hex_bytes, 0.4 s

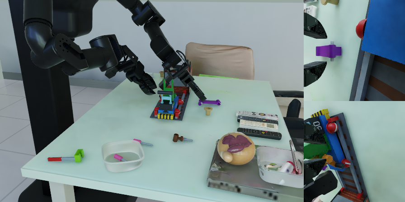R 2 440 1241, 58 76 29, 18 -47 86, 30. L 251 510 1335, 65 76 2, -4 0 100, 49. Camera 556, 0 37 93, 100 0 0

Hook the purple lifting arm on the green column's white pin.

800800800800800800B427E580A8D27E37F07E088F
